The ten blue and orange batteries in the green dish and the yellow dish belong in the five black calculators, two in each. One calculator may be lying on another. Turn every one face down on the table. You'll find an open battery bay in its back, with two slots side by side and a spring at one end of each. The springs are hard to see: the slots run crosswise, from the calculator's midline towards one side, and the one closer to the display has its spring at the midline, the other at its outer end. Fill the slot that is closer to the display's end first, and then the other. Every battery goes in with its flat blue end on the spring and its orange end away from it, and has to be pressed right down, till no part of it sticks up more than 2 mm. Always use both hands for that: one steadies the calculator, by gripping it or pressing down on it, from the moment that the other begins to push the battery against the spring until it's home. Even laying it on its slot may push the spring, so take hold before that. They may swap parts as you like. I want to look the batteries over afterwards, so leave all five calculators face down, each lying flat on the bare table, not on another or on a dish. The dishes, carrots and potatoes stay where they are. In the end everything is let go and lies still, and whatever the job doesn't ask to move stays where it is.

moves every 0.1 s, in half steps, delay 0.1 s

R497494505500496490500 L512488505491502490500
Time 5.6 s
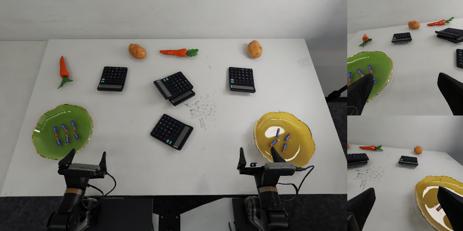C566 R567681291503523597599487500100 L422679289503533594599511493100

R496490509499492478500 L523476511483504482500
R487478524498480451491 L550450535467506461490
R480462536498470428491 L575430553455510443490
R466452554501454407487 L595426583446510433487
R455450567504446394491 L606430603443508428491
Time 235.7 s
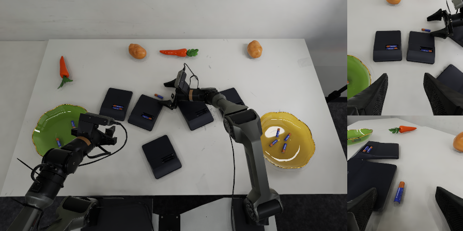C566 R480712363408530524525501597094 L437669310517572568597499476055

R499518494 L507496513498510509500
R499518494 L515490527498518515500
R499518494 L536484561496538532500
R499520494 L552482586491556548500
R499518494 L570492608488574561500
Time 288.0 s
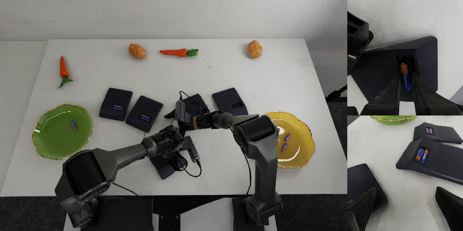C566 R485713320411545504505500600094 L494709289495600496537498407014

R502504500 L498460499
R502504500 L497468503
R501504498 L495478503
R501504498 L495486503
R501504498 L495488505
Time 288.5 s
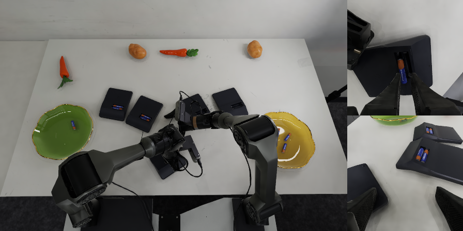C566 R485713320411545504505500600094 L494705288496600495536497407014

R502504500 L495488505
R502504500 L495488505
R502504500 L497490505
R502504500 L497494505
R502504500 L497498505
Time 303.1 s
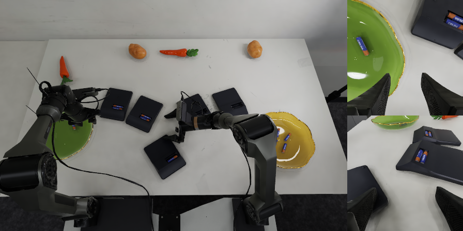C566 R485713320409541504505501600094 L406695324502600503598498518048

R513534495501498489500 L363542536496460501500
R513534495501498489500 L395538526496472501500
R513534495501498489500 L424534517496480501500
R513534495501500489500 L456524507496488501500
R513534495501500489500 L478516501496494501500
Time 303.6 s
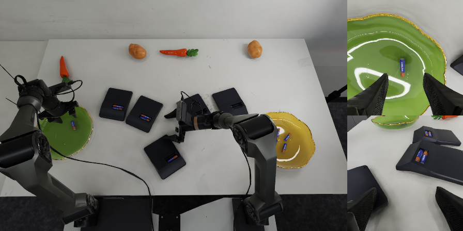C566 R485713320409541504505501600094 L383702331501600502591498541053

R513534495501498489500 L487510497
R513534495501498489500 L491508496
R513534495501498489500 L493508496
R513534495501498489500 L493508496
R513534495501498489500 L493508496
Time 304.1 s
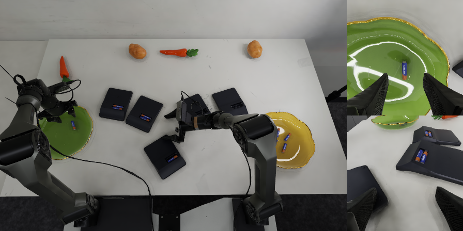C566 R485713320409541504505501600094 L382702331501600502591498542053

R513534495501498489500 L495504497
R513534495501500489500 L498502499
R513534495501498489500
R513534495501498489500
R513534495501498489500
R513534495501498489500 L500506500500500500494
R513534495501498489500 L500512498500500500494
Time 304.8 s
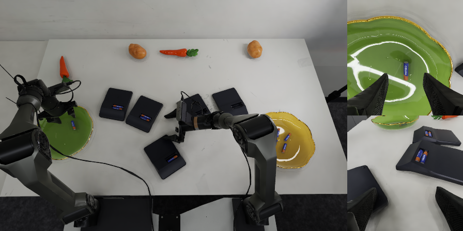C566 R485713320409541504505501600094 L382703331501600501591499542052

R513534495501500489500 L501526498500500500480
R513534495501500489500 L503540495500500500483
R513534495501498489500 L505550495500502500483
R513534495501498489500 L505554497500502502491
R513534495501498489500 L504550499502502501495
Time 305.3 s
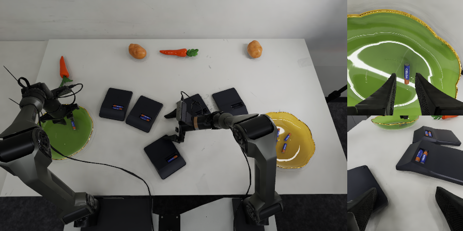C566 R485713320409541504505501600094 L382709330501600499591499542024

R513534495501498489500 L502546500
R513534495501498489500 L502534500
R513534495501498489500 L502524500
R513534495501500489500 L502514500
R513534495501500489500 L502510500
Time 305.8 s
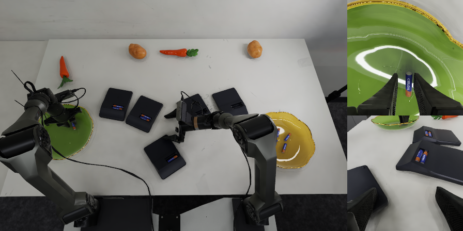C566 R485713320409541504505501600094 L382715330500600500591500542023

R513534495501498489500 L504508499500502500491
R513534495501498489500 L504508499500502500491
R513534495501498489500 L503508497500502500495
R513534495501498489500 L503506497
R513534495501500489500 L503506497
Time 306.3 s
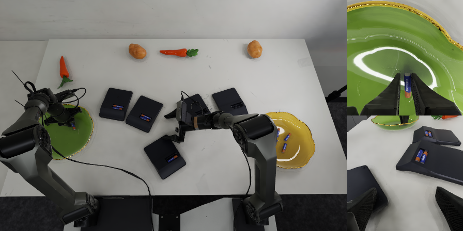C566 R485713320409541504505501600094 L382715330500600501591500542015

R513534495501498489500 L503506497
R513534495501498489500 L503506497498500499486
R513534495501498489500 L503506497498500499486
R513534495501498489500 L501506496498500499491
R513534495501500489500 L501506496498500499492
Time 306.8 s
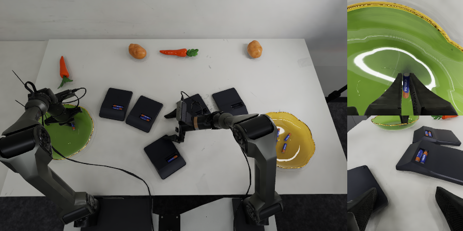C566 R485713320409541504505501600094 L382715330500600501591500542009

R513534495501498489500 L501506496498500499492
R513534495501498489500 L501506496
R513534495501498489500 L501504496
R513534495501498489500 L501504498
R513534495501500489500 L503504497
R513534495501498489500 L503504497
R513534495501498489500 L501504498
R513534495501498489500 L501504496
R513534495501498489500 L501504496
R513534495501498489500 L501494498
R513534495501498489500 L501482498
R513534495501498489500 L512456497500502500492
R513534495501500489500 L520430497504504501492
R513534495501498489500 L552408493511514503492
R513534495501498489500 L579396493518522508492
R513534495501498489500 L617408483525534508492
R513534495501498489500 L640422475527542508492
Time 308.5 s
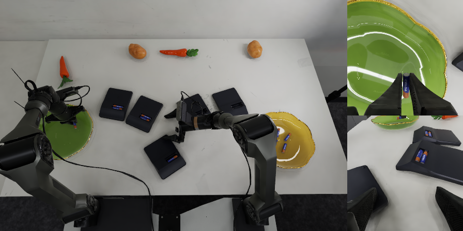C566 R485713320409541504505501600094 L394702327499600506595499532009

R513534495501498489500 L651436470531548507492
R513534495501498489500 L653444476534552504492
R513534495501500489500 L655452476535554501492
R513534495501498489500 L658458473535556499492
R513534495501498489500 L660462470534558496492
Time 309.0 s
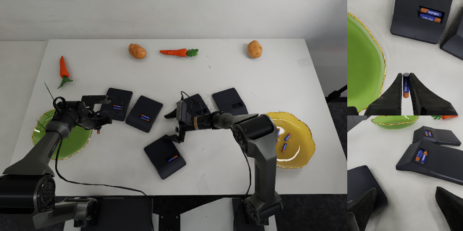C566 R485713320409541504505501600094 L424695320501598520600499498009

R513534495501498489500 L661464468533558492492
R513534495501498489500 L661468468530558488492
R513534495501500489500 L662472465528558487492
R513534495501498489500 L664476465525556485492
R513534495501498489500 L666480463523554484492
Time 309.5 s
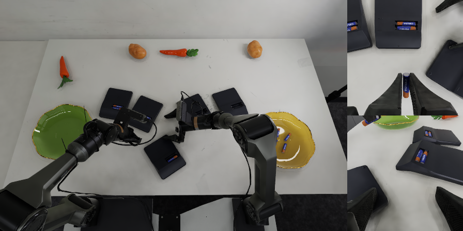C566 R485713320409541504505501600094 L458692310517593531590499455009

R513534495501498489500 L665490461519550485492
R513534495501498489500 L663500461513546486492
R513534495501498489500 L650510464511538487492
R513534495501498489500 L637512470509534485492
R513534495501498489500 L597514476507522488492
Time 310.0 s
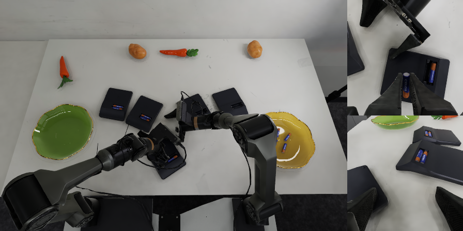C566 R485713320409541504505501600094 L488698299532591528569498427009

R513534495501498489500 L565514480508516490492
R513534495501498489500 L538502488506508490492
R513534495501498489500 L519496493506504490492
R513534495501498489500 L510490498504500493492
R513534495501498489500 L511486501504500493492
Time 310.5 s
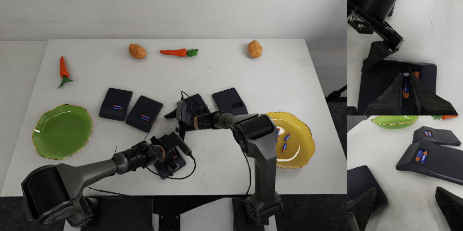C566 R485713320409541504505501600094 L496704294536589526562498421009

R513534495501500489500 L513480503504500493492
R513534495501498489500 L514480505504500493492
R513534495501498489500 L514480505502500493492
R513534495501498489500 L511480503502500493492
R513534495501498489500 L511482503503500495492
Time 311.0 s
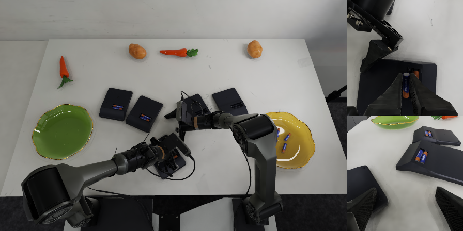C566 R485713320409541504505501600094 L497704294537589526562498421009

R513534495501498489500 L511482503503500495492
R513534495501498489500 L509484504
R513534495501498489500 L507488504
R513534495501498489500 L505492505
R513534495501498489500 L502496501
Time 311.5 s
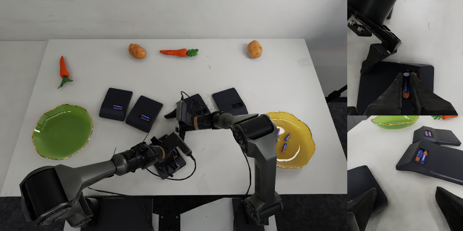C566 R485713320409541504505501600094 L498702294538588527561497421009

R513534495501498489500
R513534495501498489500
R513534495501498489500
R513534495501498489500
R513534495501498489500 L498506500498500499492
R513534495501498489500 L498510500493502498492
R513534495501500489500 L496518499490502494492
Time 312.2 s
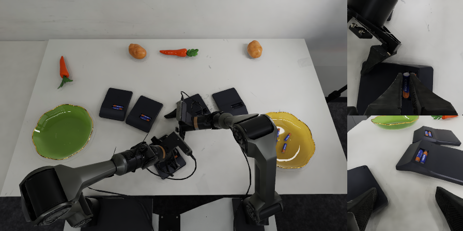C566 R485713320409541504505501600094 L498701294539588527561497421009

R513534495501498489500 L494526500488504495492
R513534495501498489500 L493534498491502496492
R513534495501498489500 L490540492494502501492
R513534495501498489500 L488534493
R513534495501498489500 L486528493
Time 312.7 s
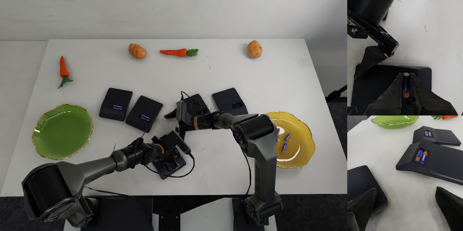C566 R485713320409541504505501600094 L499704295544587522560490420009

R513534495501498489500 L484522492
R513534495501500489500 L481520488
R513534495501498489500 L481518488
R513534495501498489500 L480518486495500503492
R513534495501498489500 L485512491
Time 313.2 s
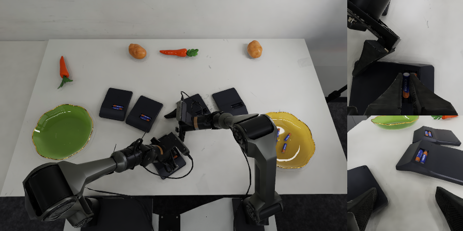C566 R485713320409541504505501600094 L498705294543587522560490420009

R513534495501498489500 L488510493
R513534495501498489500 L488510495
R513534495501498489500 L488510495
R513534495501498489500 L490508494
R513534495501498489500 L495504495
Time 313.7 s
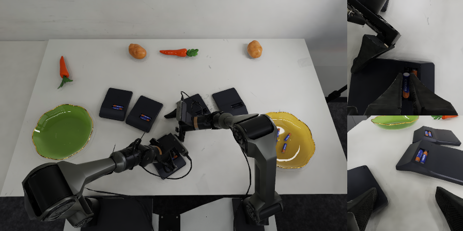C566 R485713320409541504505501600094 L497706293543588521560490420009

R513534495501498489500 L498502499
R513534495501498489500 L498502499
R513534495501498489500
R513534495501498489500
R513534495501498489500
R513534495501498489500
R513534495501498489500
R513534495501498489500 L498502499500500502514
R513534495501500489500 L498502499500500502506
R513534495501498489500
R513534495501498489500
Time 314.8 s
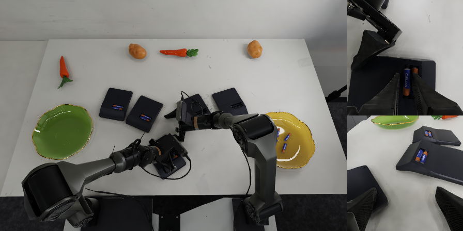C566 R485713320409541504505501600094 L496707293542588521560490421017

R513534495501498489500
R513534495501498489500
R513534495501498489500
R513534495501498489500 L502488501
R513534495501498489500 L500476502
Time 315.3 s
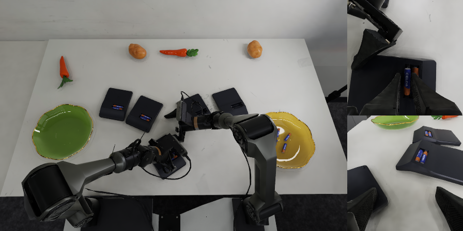C566 R485713320409541504505501600094 L496707293542588521560490421015

R513534495501498489500 L501468504
R513534495501498489500 L504462507
R513534495501498489500 L506470509
R513534495501498489500 L506480507
R513534495501498489500 L506488507
